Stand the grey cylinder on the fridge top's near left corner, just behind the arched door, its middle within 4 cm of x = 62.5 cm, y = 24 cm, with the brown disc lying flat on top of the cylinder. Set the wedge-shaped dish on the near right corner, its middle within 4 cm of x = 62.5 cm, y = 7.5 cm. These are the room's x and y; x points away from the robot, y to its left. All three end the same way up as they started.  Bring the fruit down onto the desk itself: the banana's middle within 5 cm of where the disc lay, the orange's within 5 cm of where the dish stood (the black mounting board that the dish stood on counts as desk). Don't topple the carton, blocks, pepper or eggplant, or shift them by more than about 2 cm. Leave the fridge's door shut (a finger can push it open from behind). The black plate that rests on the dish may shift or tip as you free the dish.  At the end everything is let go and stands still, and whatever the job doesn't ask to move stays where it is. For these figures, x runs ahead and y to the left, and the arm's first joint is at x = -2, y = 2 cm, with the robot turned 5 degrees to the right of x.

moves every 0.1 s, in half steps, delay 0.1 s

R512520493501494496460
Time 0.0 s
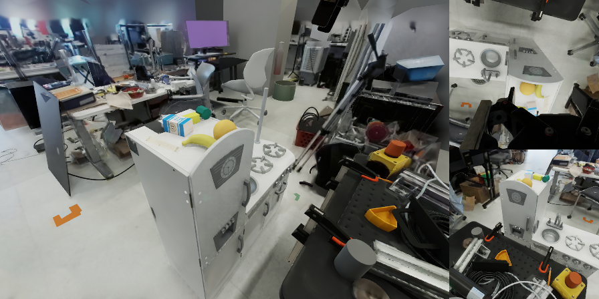C534 R538505340478597502451491413090e649415270

R526542486501488491460
R539564477502480487460
R545576475501476484460
R549580472502472482460
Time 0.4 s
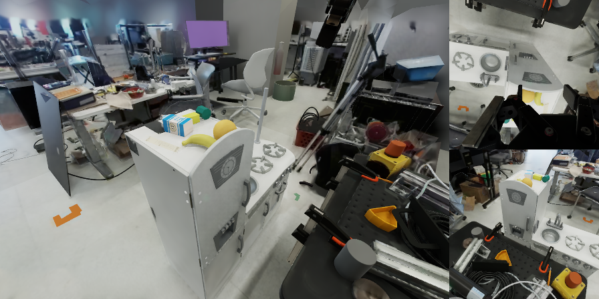C534 R541511338482598500455492411063e649415270

R535560482503478488463
R535560482503478488472
R538562482505476489482
R543572478504472486492
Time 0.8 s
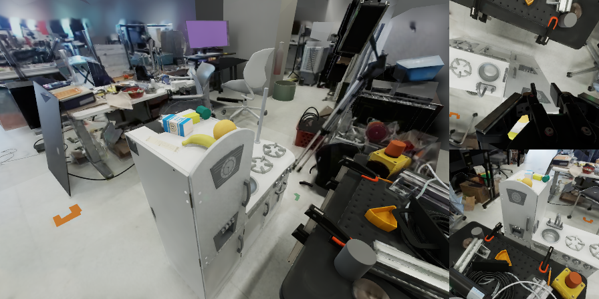C534 R548521334490599498464495407025e648415271

R534560484505478489500
R535562482505476489500
R538564482503476488500
R543574478504472486500
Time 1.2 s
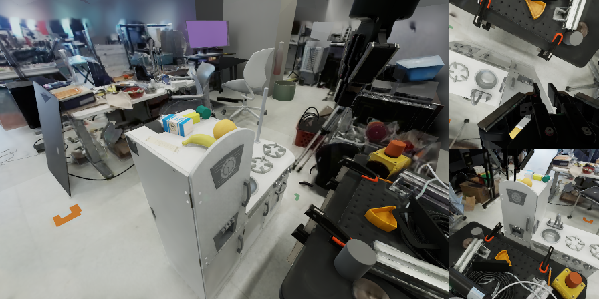C534 R554531331497600498473497404021e647415271

R533558483503478488500
R533562483503476488500
R534564481503474488500
R540574478504472486500
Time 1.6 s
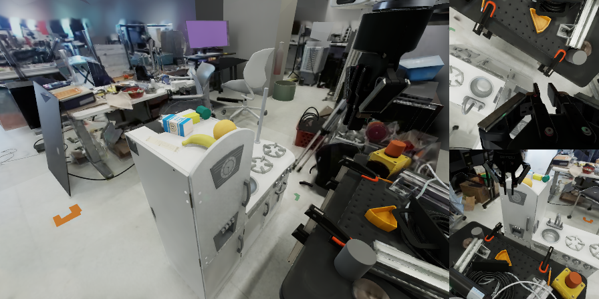C534 R560541327505600498483499401021e645415273

R533560483502478489500
R534562481503476488500
R535564482503474488500
R540574478503472485500
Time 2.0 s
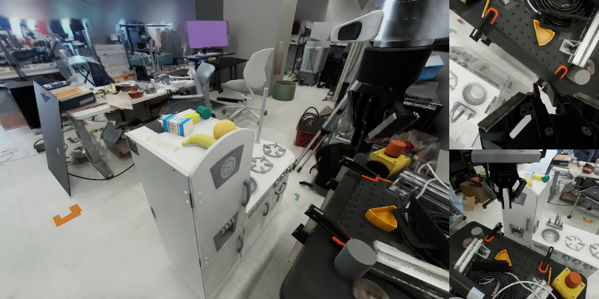C534 R566550324512599499494500400021e641414275

R531560482502478489500
R531560482502478489500
R529558485502478489500
R529556485502478489500
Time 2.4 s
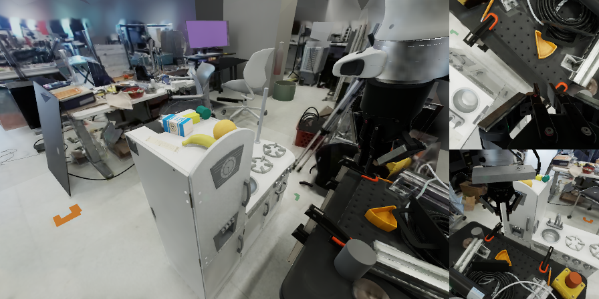C534 R572560321519598501504500400021e636414278

R526552486501480491500
R521544490500484493500
R516534494502488494500
R514528497502490497500
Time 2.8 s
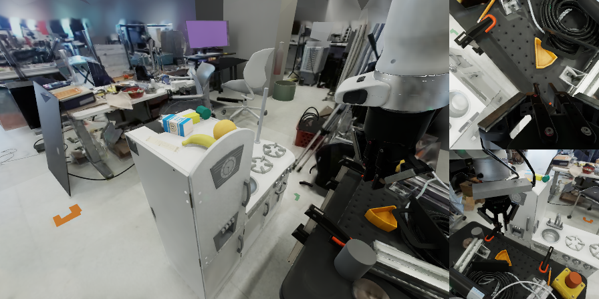C534 R576568318524597503513500401021e631415281

R510522499502492497500
R510520499502492497500
R509518501504494498500
R509518501504494498500
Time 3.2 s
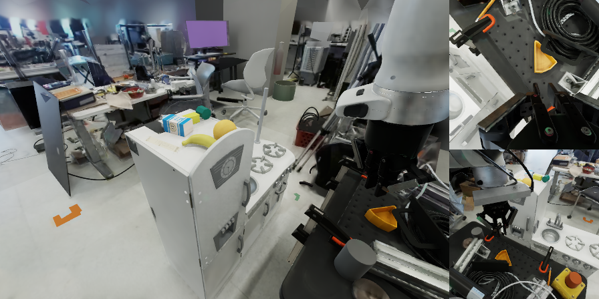C534 R578571317526596503518499402021e628415283

R509516501
R506512502
R502506504
R501502506
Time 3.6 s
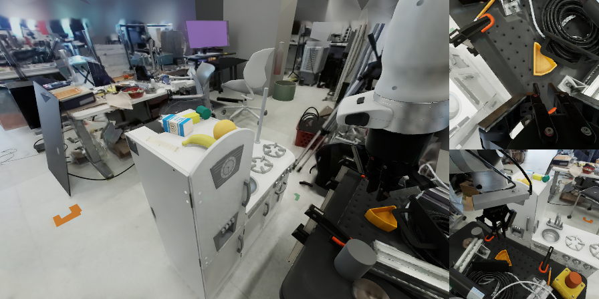C534 R579573316528596504520499402021e626415284

R500500507
R500500507
R500500507
R501500506
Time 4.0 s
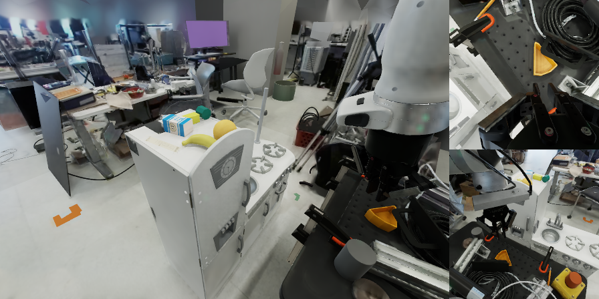C534 R579573316527596505520499402021e626415284

hold
hold
hold
hold
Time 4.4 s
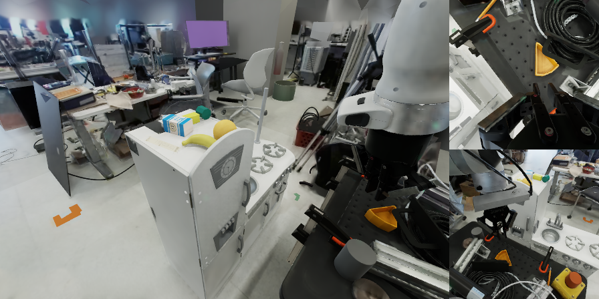C534 R579573317527596505520500402021e626415284

R512514503
R526530507
R543554511498502499500
R552572512
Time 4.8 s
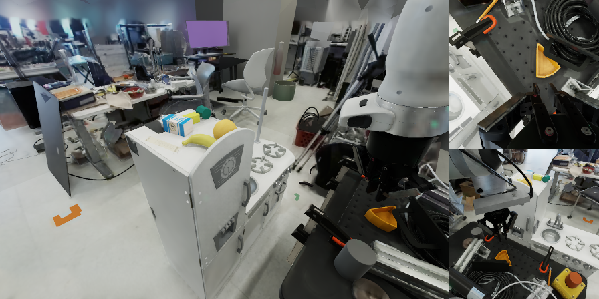C534 R581575317526596507520501402021e625416286

R547574512497506498500
R537572510497504498500
R528570509
R516554508
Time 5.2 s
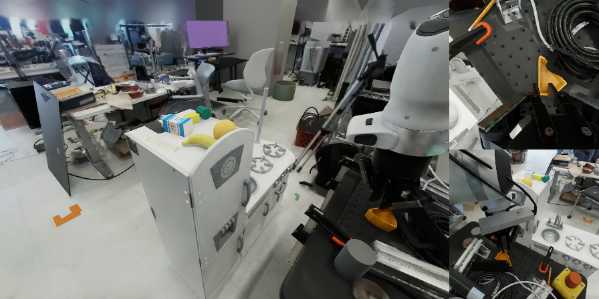C534 R588584318526596506519501402021e619418293

R508540510
R500526512
R496516514
R496510514
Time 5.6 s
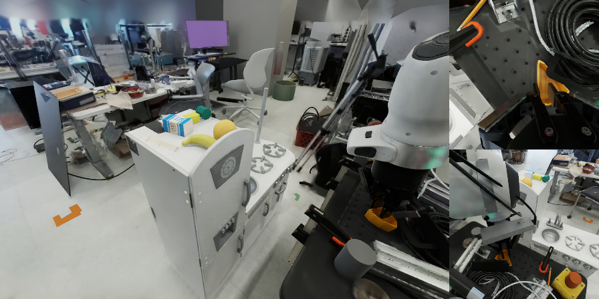C534 R590590318527596505519500402021e614421299

R497506515
R498506513
R498506513
R498504511501502498479
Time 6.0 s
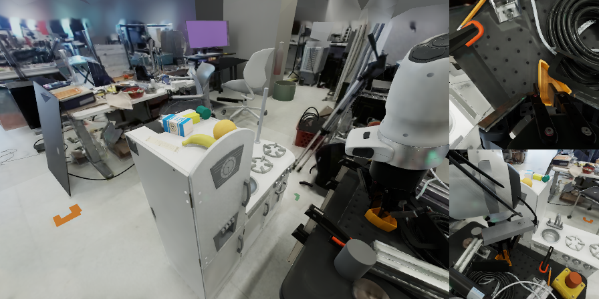C534 R590590318527596505519500402021e613421300

R497504505500500500479
R497502501500500500481
R498502499500500500491
hold
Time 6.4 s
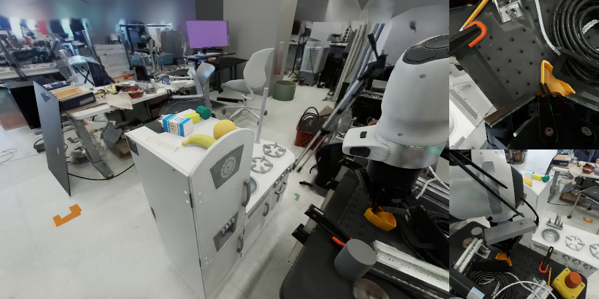C534 R590591320527596505518500402002e612422301

hold
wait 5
R490498505
R478498512
R468486520
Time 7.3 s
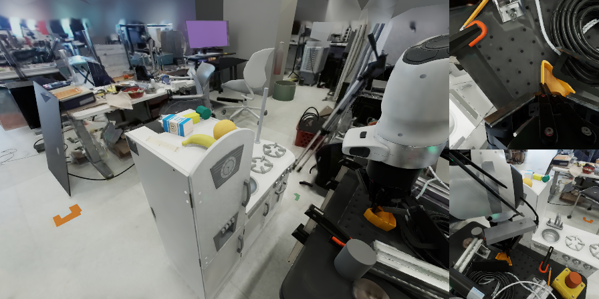C534 R589591320527596505518500402002e612422301

R461474523
R467442521
R474410521498496496499
R478402524499496497499
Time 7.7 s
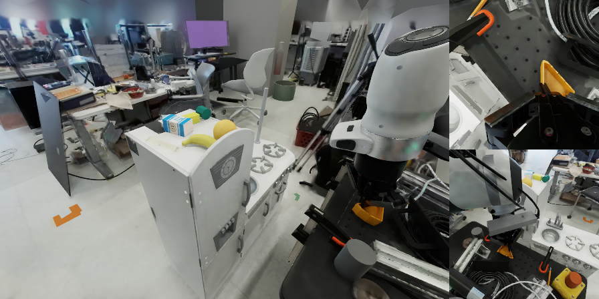C534 R583588322526596504516500401002e612421299

R480404527
R494428520
R507452512
R515470503
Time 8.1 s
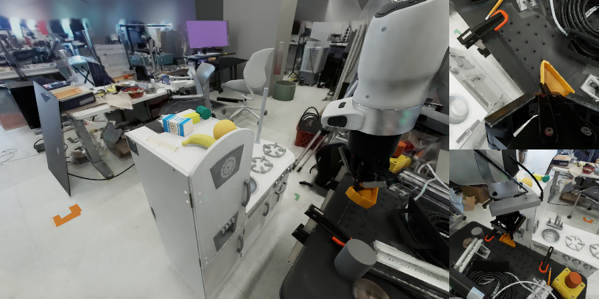C534 R578578326526596505516501401002e618418293

R517480499498496496499
R516482498498496496499
R516482498
R513482499
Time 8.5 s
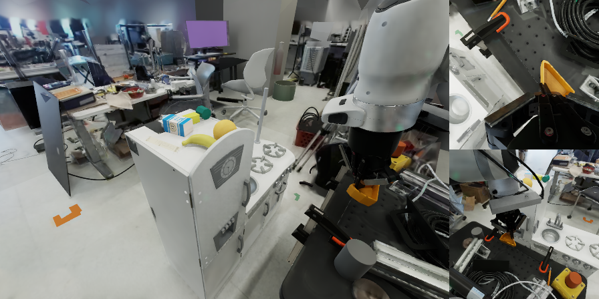C534 R578577326527596505517501401002e620417291

R511486502
R507492500
R506496499
R502500497
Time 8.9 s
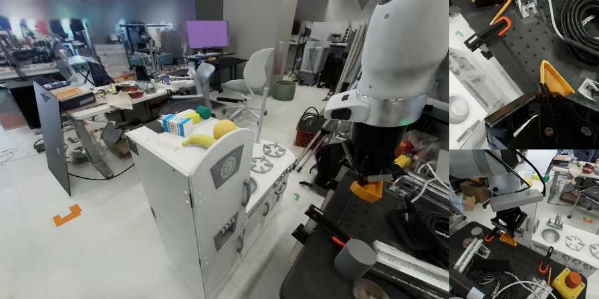C534 R579575326527596505518500402002e622417290

hold
hold
hold
hold
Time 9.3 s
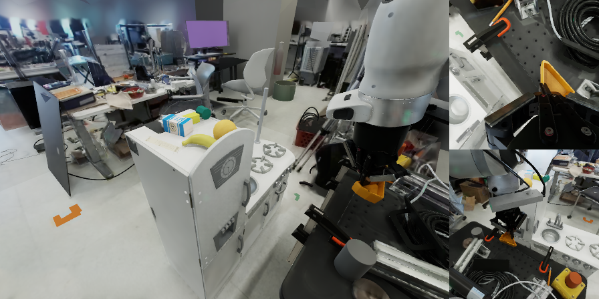C534 R580575326527596505518500402002e622416289

hold
hold
hold
hold
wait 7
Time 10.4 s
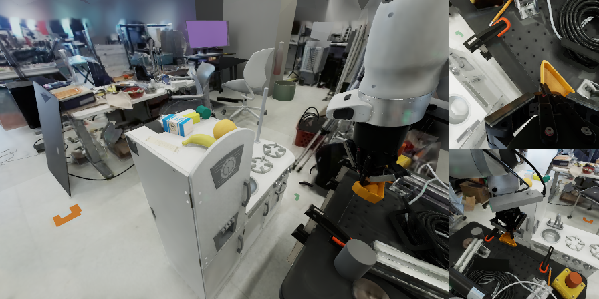C534 R580575326527596505518500402002e622416289

hold
hold
hold
hold
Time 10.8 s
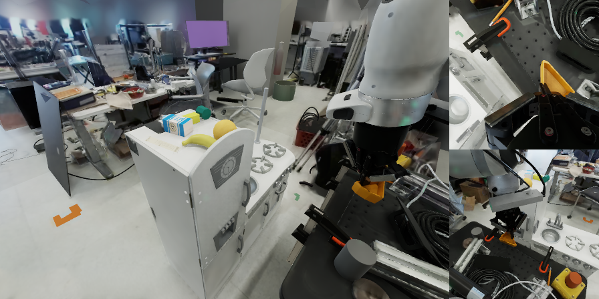C534 R580575326527596505518500402002e622416289

hold
hold
hold
hold
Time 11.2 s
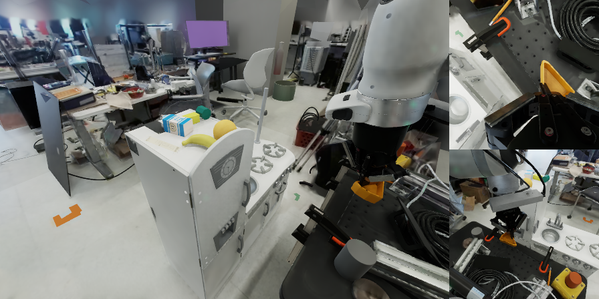C534 R579575326528596505518500402002e622417289

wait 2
R482492512500508500499
R464482526500516500499
R445472541500522500499
R436466551499528497499
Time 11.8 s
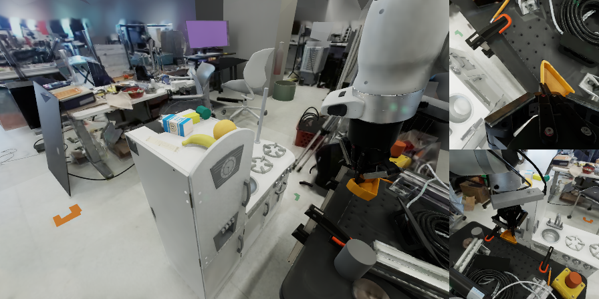C534 R576574328526596504514500401002e621417290

R432464553498530496499
R451476539499522494499
R452476540499522494499
R448476543499526494499
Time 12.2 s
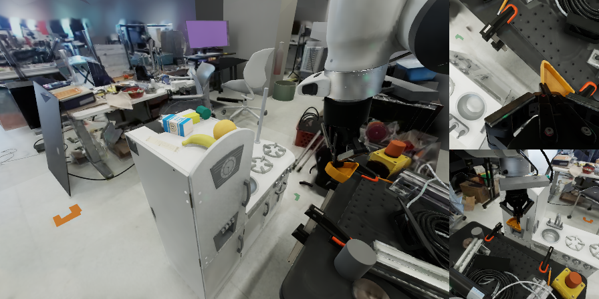C534 R566569335525597501501501400002e619418292

R440470549499530494499
R452474540499524494499
R450474544497524493499
R449474546497526493499
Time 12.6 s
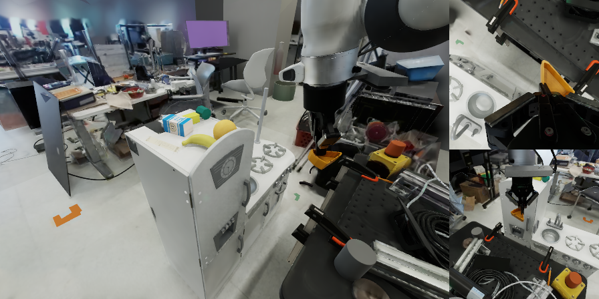C534 R557565341525597498489501401001e615419295

R439470553497530493499
R453476543499524494499
R449476546499524494499
R446474546497526493499
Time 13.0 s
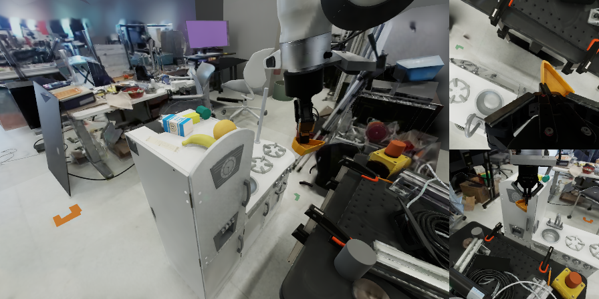C534 R548560348525597494476500403001e611422299

R438468551496530495499
R450474544498524496499
R449476546499526494499
R446474546497528493499
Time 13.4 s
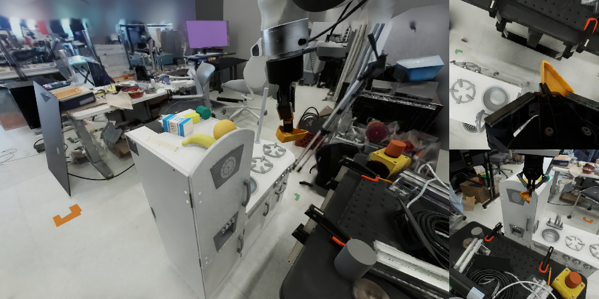C534 R540556354523597491464500407001e607425303

R437470552497530493499
R450476544497524493499
R446476546499524494499
R442476548499526494499
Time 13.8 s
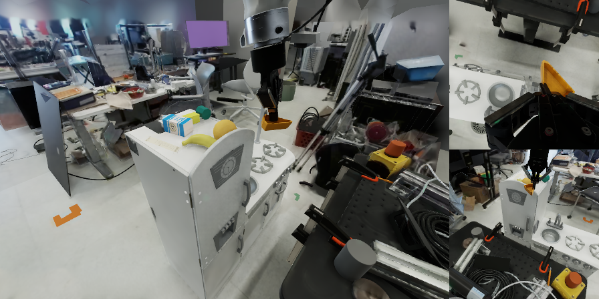C534 R531552361522597488452499412001e603428307

R434472555499530494499
R447478544497524493499
R444484549497526493499
R440490552497528493499
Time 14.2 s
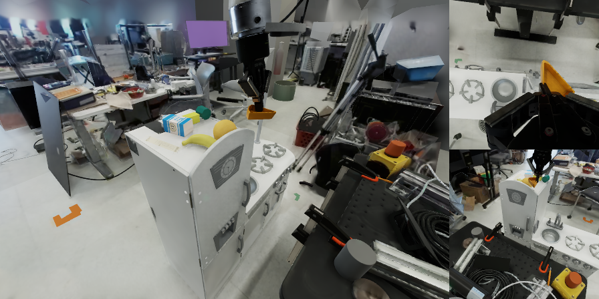C534 R522548367520597485442499419001e598433311

R430492560499532494499
R444496549499526494499
R449522546499522494499
R455546540499522494499
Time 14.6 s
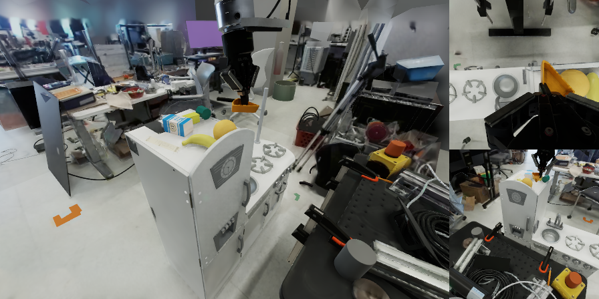C534 R513546374518597482431499427001e592441316

R456558538497520493499
R467554533497516493499
R479550525499512494499
R489544517499508494499
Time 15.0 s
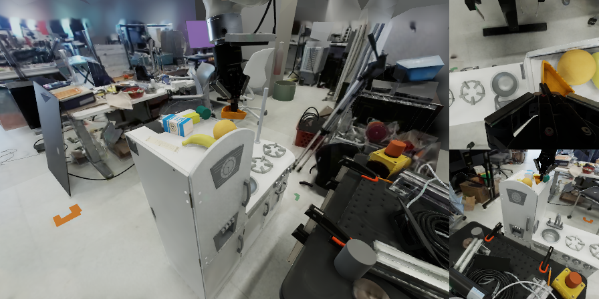C534 R507554378516596479425498433001e586449321

R497536512501506496499
R499530509
R501524510
R501518510
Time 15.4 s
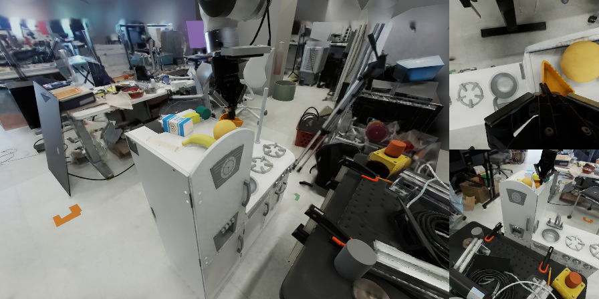C534 R505560379517596478424498435001e584454323

R501516510
R501516510
R502518508
R503520509
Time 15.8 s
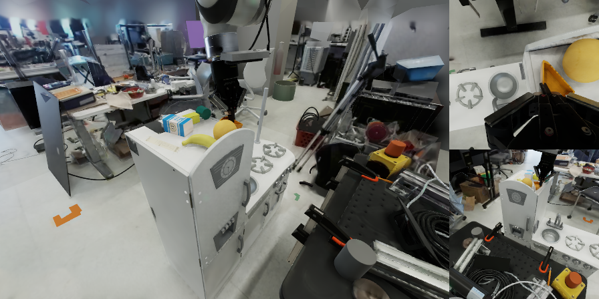C534 R505563379517596478424498435001e583455323

R503514509
R503510509
R503504509
R503502509
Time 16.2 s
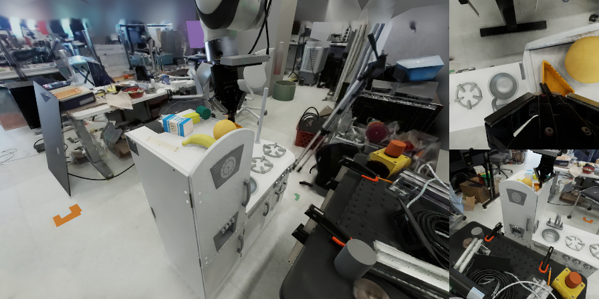C534 R505565379517596478424498435001e583456324

R503502509
R503502507
R503502507
R502502504
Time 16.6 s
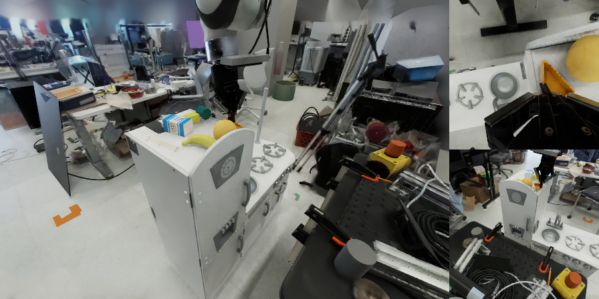C534 R505565379517596478424499436001e583456323

hold
hold
hold
hold
R501502498499500497514
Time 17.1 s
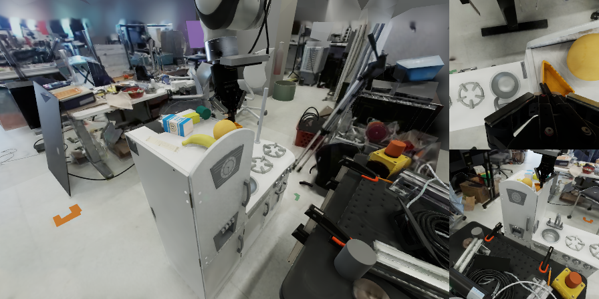C534 R505565380517596479423500436001e582456323

R501502498499500497513
R501502498498500499511
hold
R503496499
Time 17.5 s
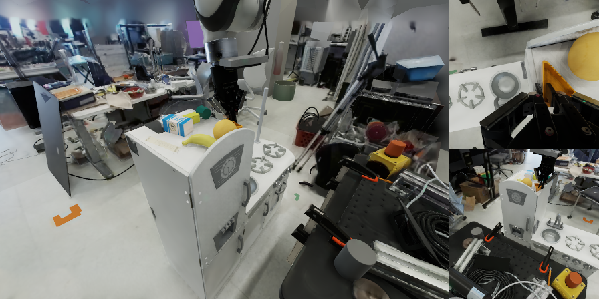C534 R505565380517596479423500436014e582457323

R503496499
R503496499
R501496498
hold
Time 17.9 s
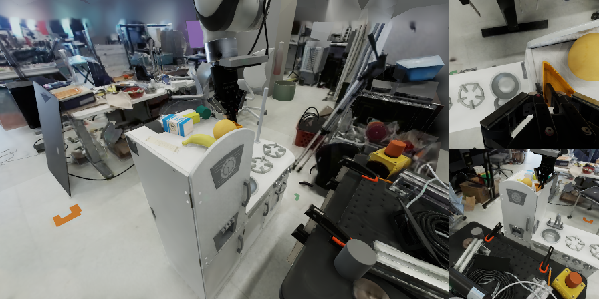C534 R506565380518596479423500436014e582457323

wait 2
R500476500
R500456500
R493426478507498504540
R488404456512498510540
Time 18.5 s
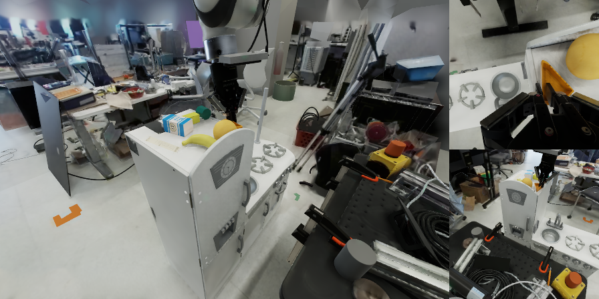C534 R505563380518596479423500436015e582456323

R486410434516500513540
R489428421517500514540
R500452423517500514540
R509472432517500511540
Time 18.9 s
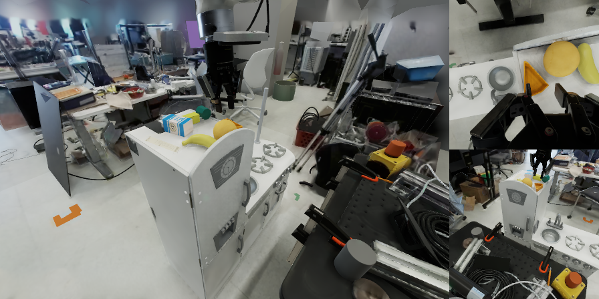C534 R499551374512598485424499435048e585448317

R514482445513502509535
R520490463511500505526
R519492471511500505517
R516494475511500505508
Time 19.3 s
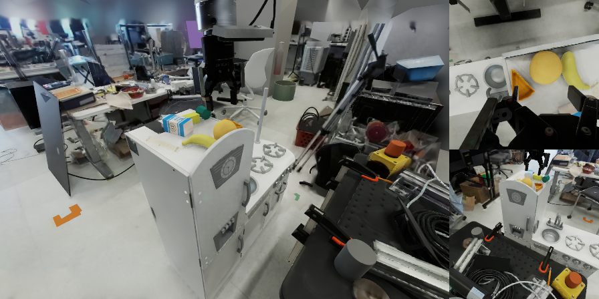C534 R498548367508599488423499436084e588441312

R512494474511500505500
R510492473511500505500
R509490472513498506500
R510490473513498506500
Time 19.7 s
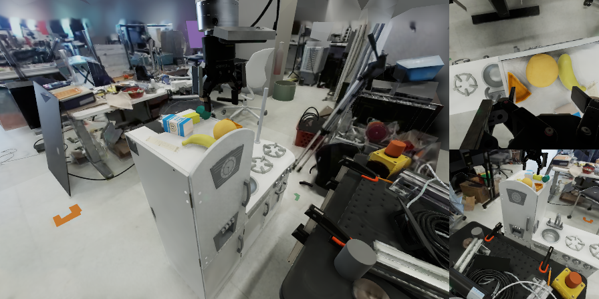C534 R498549365506599491423498436088e589438310

R512490477512498503500
R515490484509500501500
R515492488509500501500
R514494493506500502500
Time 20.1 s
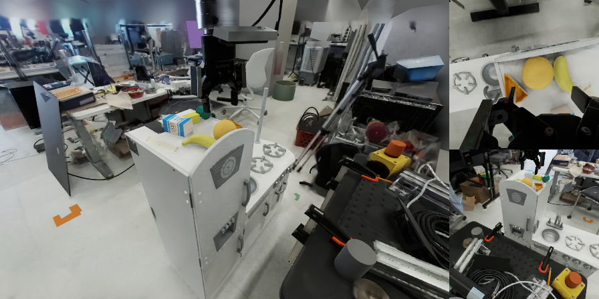C534 R497548362504600493423499436088e590437308

R513494494506498502500
R513494494506498502500
R514494493506498502500
R513496492
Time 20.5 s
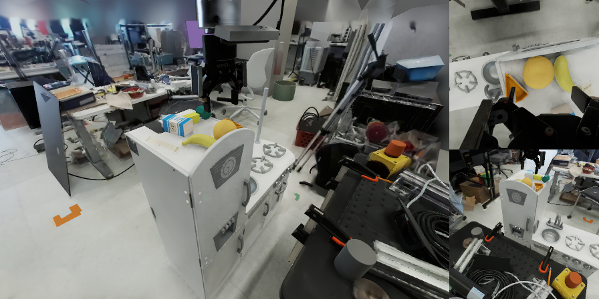C534 R498548362504600495423499436088e591436308

R509500494
R505502496
hold
R498504503
